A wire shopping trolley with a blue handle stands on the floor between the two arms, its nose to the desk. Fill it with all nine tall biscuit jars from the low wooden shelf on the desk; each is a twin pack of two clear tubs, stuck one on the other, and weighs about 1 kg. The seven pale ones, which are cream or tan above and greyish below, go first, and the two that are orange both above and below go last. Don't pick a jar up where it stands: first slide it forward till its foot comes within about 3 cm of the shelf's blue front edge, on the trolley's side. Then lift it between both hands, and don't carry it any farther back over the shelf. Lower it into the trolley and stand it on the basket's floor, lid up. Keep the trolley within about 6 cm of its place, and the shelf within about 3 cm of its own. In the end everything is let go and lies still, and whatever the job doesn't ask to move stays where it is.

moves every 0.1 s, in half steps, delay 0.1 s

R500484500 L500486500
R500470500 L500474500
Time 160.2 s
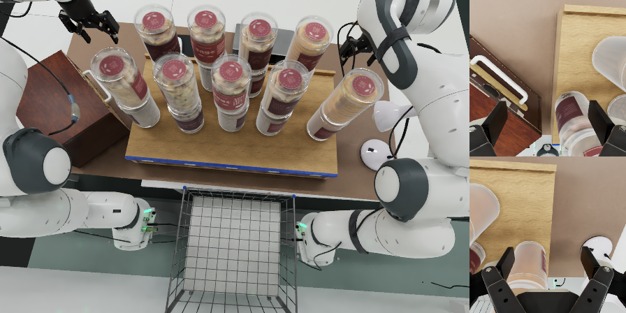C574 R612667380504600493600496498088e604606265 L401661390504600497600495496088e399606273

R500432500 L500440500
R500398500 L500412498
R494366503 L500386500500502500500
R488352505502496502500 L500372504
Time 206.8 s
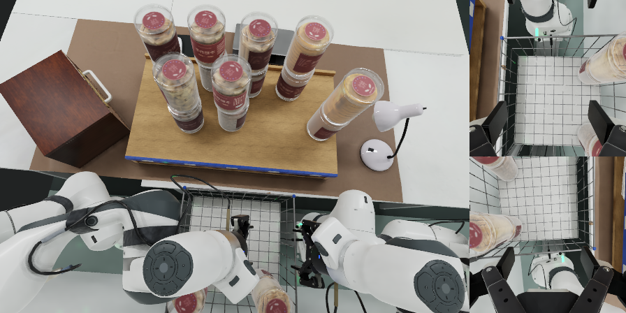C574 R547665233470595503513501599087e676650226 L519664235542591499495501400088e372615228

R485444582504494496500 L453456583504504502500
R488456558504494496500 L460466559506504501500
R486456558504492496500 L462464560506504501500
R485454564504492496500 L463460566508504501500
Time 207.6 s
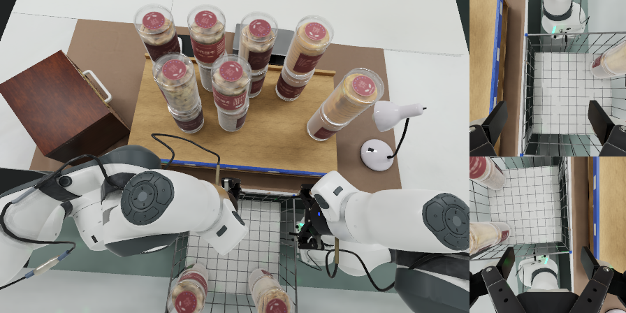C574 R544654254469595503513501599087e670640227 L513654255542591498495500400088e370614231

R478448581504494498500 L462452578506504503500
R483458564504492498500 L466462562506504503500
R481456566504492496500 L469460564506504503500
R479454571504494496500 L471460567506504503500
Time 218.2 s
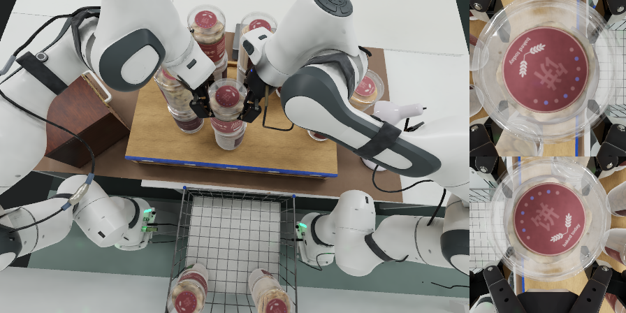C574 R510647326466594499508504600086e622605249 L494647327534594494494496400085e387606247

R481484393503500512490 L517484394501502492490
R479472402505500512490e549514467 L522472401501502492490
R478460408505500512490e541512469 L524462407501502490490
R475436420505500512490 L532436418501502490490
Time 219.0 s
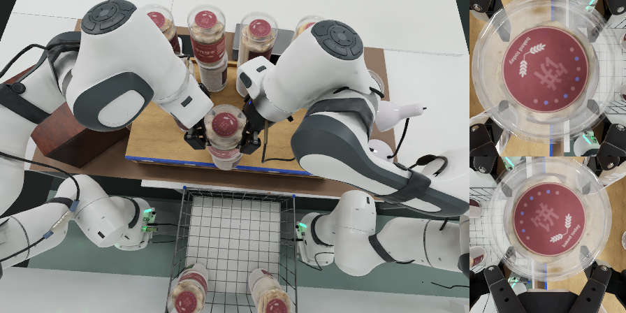C574 R509642304468595499508504600085e630607243 L492642305532595495493497400085e380609237

R480458410506500515490 L553458408502500486490
R480468406506500517490 L554468402502502486490
R479474414506500517490 L553476412502502486490
R482478405506500517490 L556478404502502486490
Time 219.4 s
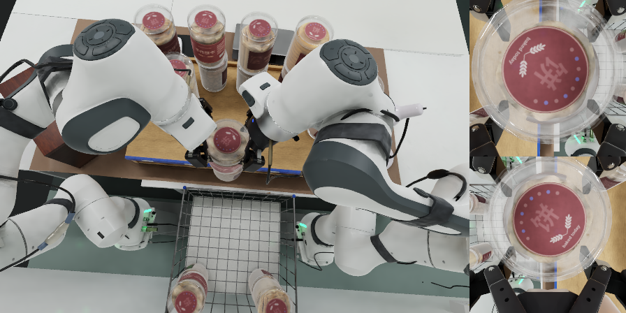C574 R511640293470595499508504600085e634609240 L494639294531595495494497400085e378611234

R481478401506500517490 L556480400502500484490
R480476410506498517490e541522468 L555480408502500484490
R480476406506498519490e541524468 L556480402502500482490
R480476404506498519490 L556480402502500482490
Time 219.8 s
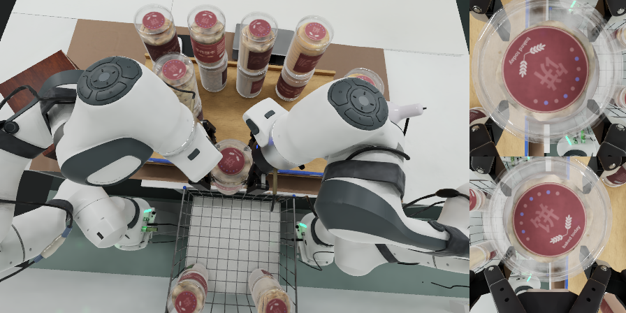C574 R513641280470595499508503600084e640611237 L496640281530595496493498400085e375613230

R479476412506500519490 L555480410502500482490
R478480410506500519490 L557484408502500482490
R480486408506498519490 L556488406502500482490
R479486416506498519490 L557490413500500482490
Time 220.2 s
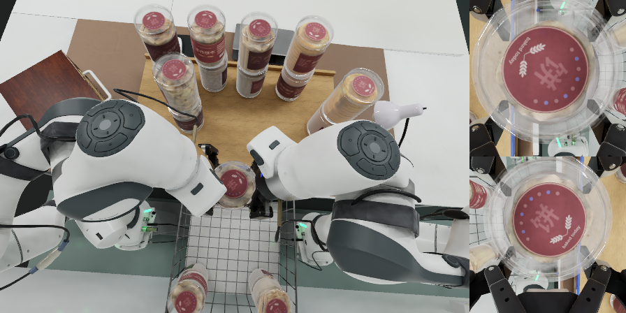C574 R515642267470596500508503600084e644614233 L498641268530595496493498400085e372615227

R477496414506498519490 L557500411500500482490
R477502414506498519490 L555506412500500480490
R473504420506498521490 L554508418500500480490
R472514423506498521490 L552518420500500480490
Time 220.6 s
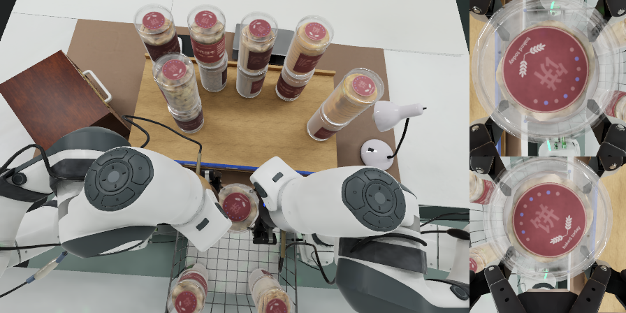C574 R517646254472596500508503600084e648617231 L500645255529596496493498400085e370617225

R468520425507498523490 L548524424502500480490
R467522433507498523490 L547526431502500480490
R465528437507498525490e532530482 L545532435502500480490
R463532440507498525490e532530480 L546536439502498480490
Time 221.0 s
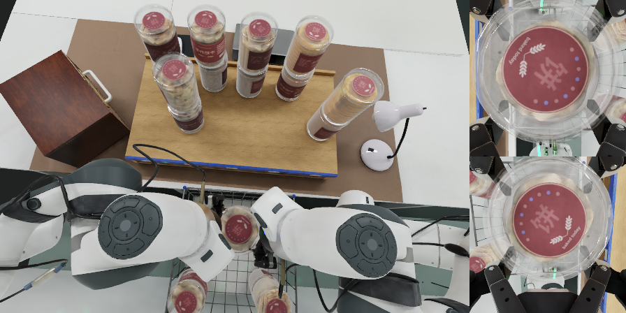C574 R518654242473596500508503600084e652620229 L501653243529596496493498400084e367619223

R462530448507498525490 L544532445502500480490
R462530446507498525490 L544532445502500480490
R460528446507498525490 L544532443502500480490
R460522448507498525490 L543526447502498480490
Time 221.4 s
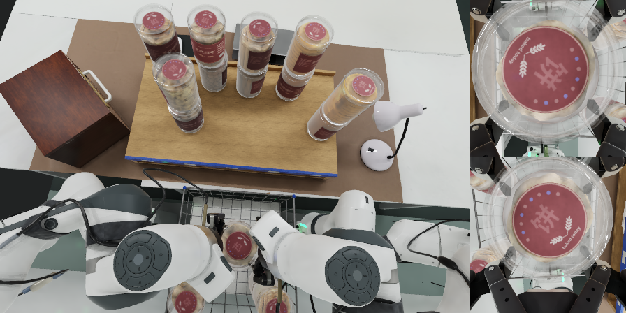C574 R519664232473596500508503600084e655622228 L501663233529596496493498400084e365621221

R458520446507498527490 L540524443502498478490
R458518444507498527490 L540522441502498478490
R457510450507498527490 L539514450502498478490
R456510448507498527490 L537514448502498478490
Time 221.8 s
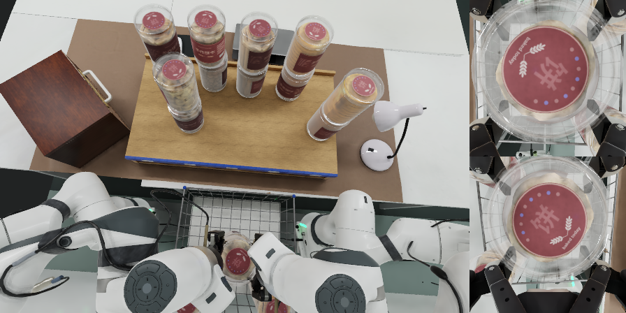C574 R519674221473596499508503600084e656623228 L501673222528596496493497400084e363623220

R456508446507498527490 L534514446502498478490
R455502456507500525490 L534506456502498480490
R453504455507500525490 L531510452504498479490
R453506451505500524490 L529514451504498481490
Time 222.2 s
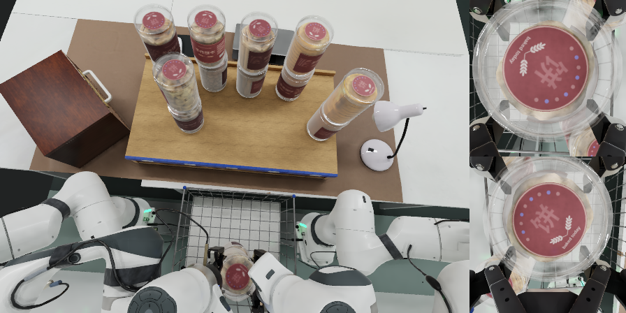C574 R519682211471596500507502600084e657624228 L501681212529595495493497400084e362624220

R452502461504500522490 L528508461502498482490
R451506457504500520490 L526512457502498482490
R451512453504500518490 L525516453502498484490
R452502465504500518490 L524506465502498484490
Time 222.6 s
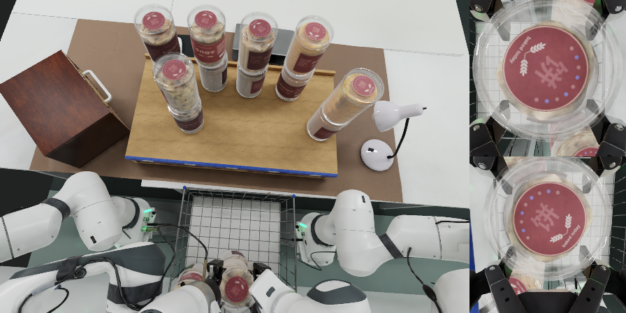C574 R519688201469595501507502600083e656623228 L501687202531595496493498400084e361625218

R452512465504500518490 L526516465502498484490
R454520467502500518490 L527524467502500486490
R456510481502500518490 L528514481501500486490
R457516493502502516490e486494479 L529520493501500486490
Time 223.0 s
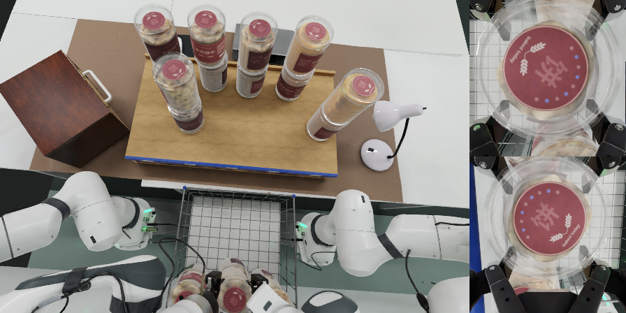C574 R518694194469595501507501600083e653621227 L500694194532595496493498400083e361626217

R460518502502502516490e488496479 L532522503501500488490
R461512510502502516490 L533516511501500488490
R463510514502502516490 L530514515501498488490
R465506516502502516490 L528510517501498490490
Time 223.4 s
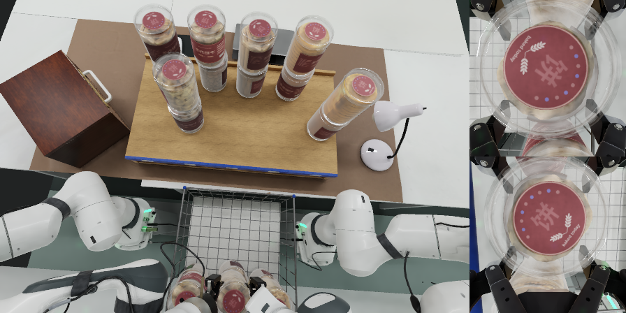C574 R518701191469595501507501600083e651620226 L500700192533594496493498400083e361627216

R467502516502500516490 L524506518501498490490
R467494516504500516490 L524498516501500490490
R471490513504500516490 L522494516501500490490
R473488513501500514490 L520494514501500488490
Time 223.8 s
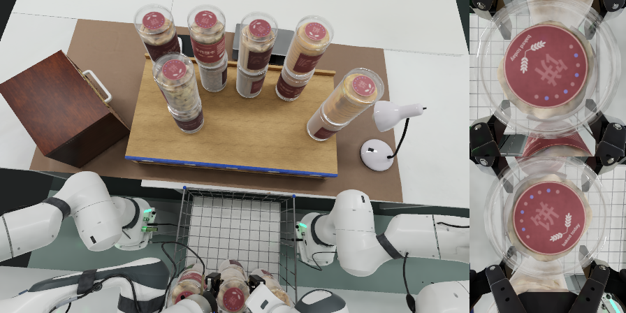C574 R518706191468595501507501600083e650619226 L499705192533594496493498400082e361626216

R475488513501500514490 L518494514501500490490
R477488512501500514490 L516496514501500490490
R481494512501502514490e515514488 L512502517501500490490
R481494514501502514490e515514488 L512502517501500492490
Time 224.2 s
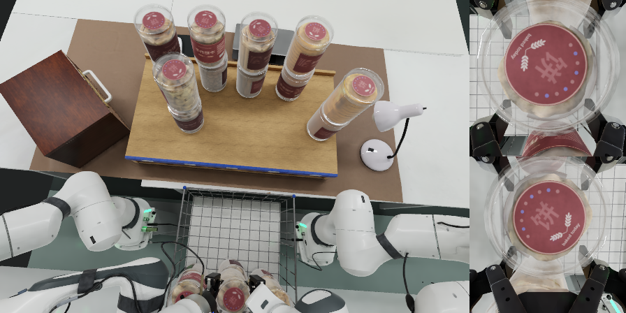C574 R518706191468595501507501600082e650619225 L499705192534594496493498400080e361626217

R479494514501502514490 L512502519501500492490
R480494516503500514490 L512502521501498494490
R480494518503500514490 L512502521501498494490
R480494518503500514490 L512502521501498494490
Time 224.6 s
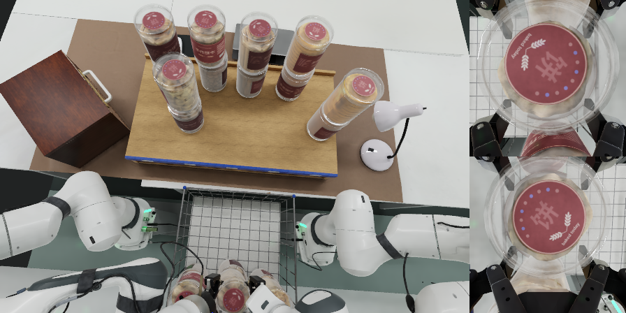C574 R518706190468595500507502600082e650619225 L499705191535594496493498400079e360626217

R480494518503500514490 L512502521501498494490
R480494518503500514490 L512502521501498494490
R480494518503500514490 L512502521501498494490
R480494518503500514490 L512502521
R480494518503500514490 L512502521
R480494518503502514490 L512502523
R480494518503502514490 L512502523
R480494518503502514490 L512502523
R480494520503500514490 L512502523
R493494507503500514514 L501502512501498494514
R504494496503500514506 L488502501501498494508
R510486495503500514506 L476494503501498494509
R516476502505502512500 L463486510
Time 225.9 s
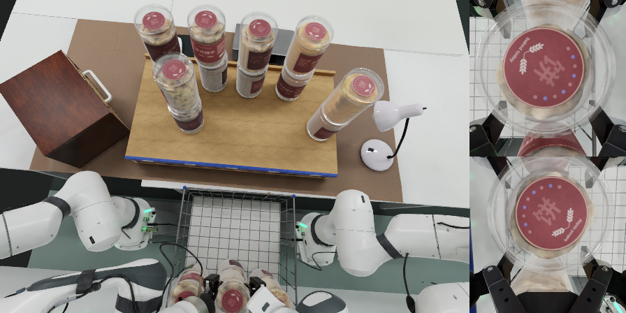C574 R518706188466594500507503600086e650619225 L499705190536593495493497400087e360626218

R525452511505502510500 L462464518
R530428517507502509500 L462442524506498497500
R531400527507502507500 L467418534508498499500
R530380535507502509500 L472400539512498499500
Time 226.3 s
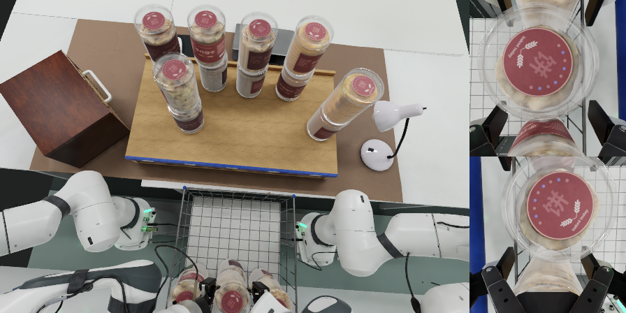C574 R520702186466594499506504600087e653621226 L496700188537592492493494400088e356627220

R512382575509502511500 L468400574514498501500
R498392611513500513500 L459410605514498502500
R489414628513500513500 L453430622515498504500
R486432630513498513500 L449448622513502505500
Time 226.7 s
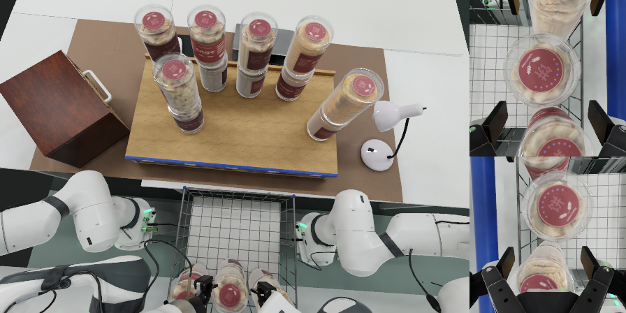C574 R520687191463593498508506600087e659626228 L495684194538592493494494400088e352629221

R487444622515500510500 L450462616515504504500
R489448622515500510500e529536473 L448470614515504504500
R491448622515500510500e527536471 L448470614515504504500
R495446619515500510500 L445470610515504504500
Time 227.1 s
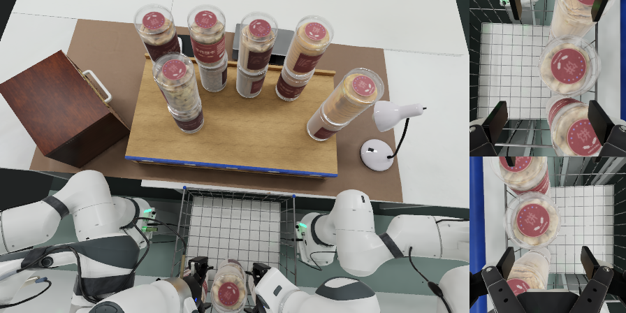C574 R516679204460592497508507599087e660627228 L492676208536593493495494400088e349631224

R497444619517500508500 L445468610513504505500
R498442615515498508500 L445468610513506505500
R500444613515498508500 L445470608513506505500
R500444613515498508500 L445470608513504507500
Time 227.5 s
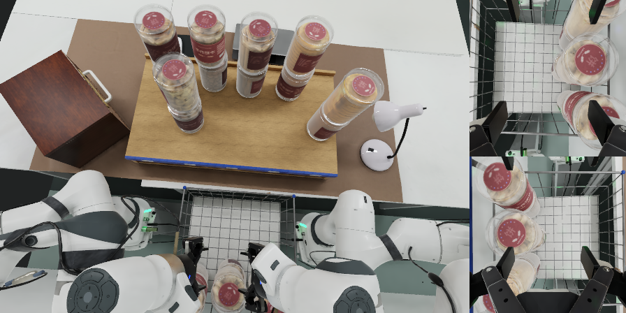C574 R512672218457590498508506599087e659627226 L489669220536593493495494400088e347631226

R500446613515500506500 L445468608513504507500
R499446609515500506500 L445466606513504507500
R497446609515498504500 L447462606513504507500
R495448607515498504500 L447460608513504507500
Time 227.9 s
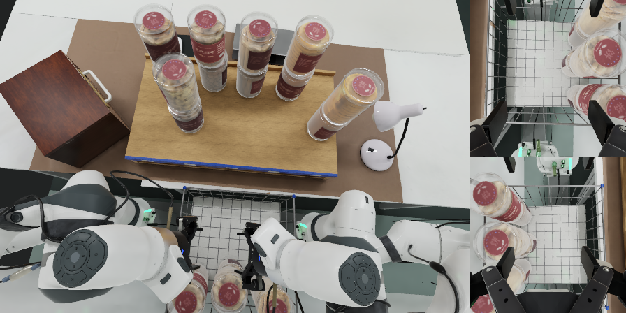C574 R509665231453588499508506599087e659626225 L485663233534594493495494400088e346631228

R493450605512498503500 L447458606513504507500
R491452606512498501500 L445458606513504507500
R487454606512498501500 L445458604513504509500
R485454606512498501500 L446460602513504509500
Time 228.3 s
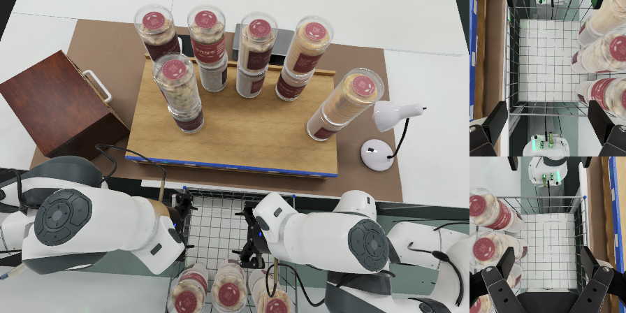C574 R507657243449586500509505599087e657625225 L481656246534594493494495400088e346631228

R483454606512498501500 L448460600511504509500
R481452607512498501500 L450460600509504511500
R481452607512498501500 L450460602509504511500
R481452607514498501500 L454460601509504513500
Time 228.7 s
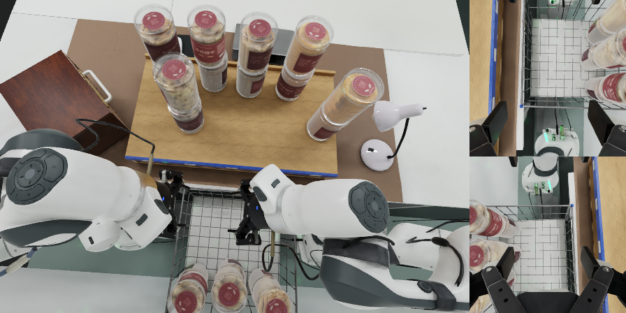C574 R504651256447585500509506599087e652621227 L477649259535594495495497400088e347630229

R481452607514498501500e456468507 L456460601507504513500
R481450607514498501500 L456460601508504515500
R483452608512498501500 L457462603508506515500
R483454608512498501500 L455462603508506515500
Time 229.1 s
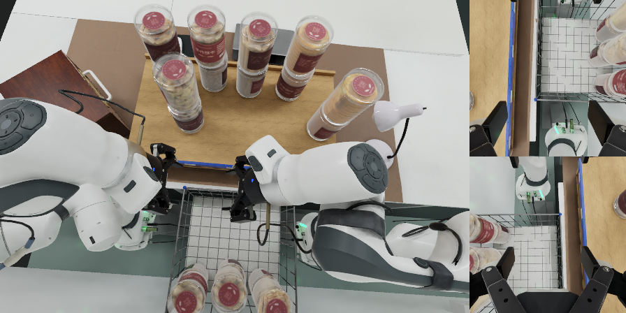C574 R500644269445583501509505599087e646616229 L473642272534594496495497400088e350627230

R483456608512496501500 L455464603508506515500
R491468583512496501500 L460476577507504513500
R491472583512498501500 L458478577505504513500
R489472588512498501500 L454480581507504513500
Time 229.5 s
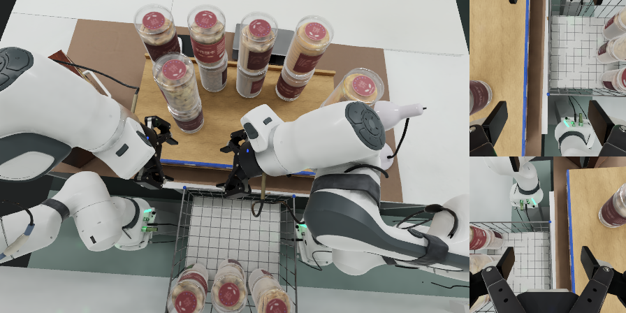C574 R496638281443582501509505599087e640612232 L471637284533594496495497400088e354622233

R488468598512498501500 L448476594508506515500
R495474581512498501500 L454482575505506513500
R491476585512496501500 L454484579505506513500
R487478588512496501500 L453486585505504513500
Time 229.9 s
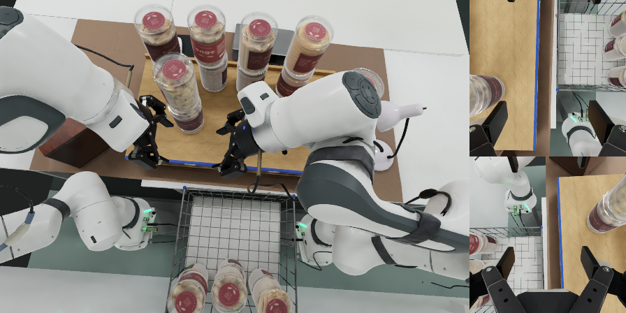C574 R494635292441581502509505599087e635609235 L468633294532595496495498400088e357619236

R484476598510496501500 L448486596506504515500
R488480576508496501500 L452488576505504513500
R484482578508496501500 L452490578505506513500
R482482578508494503500 L449492584506506515500
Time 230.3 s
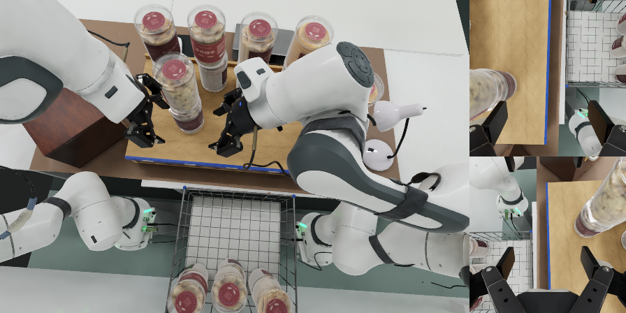C574 R491633304440580504510503599087e630607239 L465631305531595496495498400088e361616239

R479482589507494505500 L444494594506506515500
R485484570505494506500 L450496576503506514500
R484488574504494504500e456488521 L450498578503504514500
R480488577507494505500e452490521 L446500582504504516500
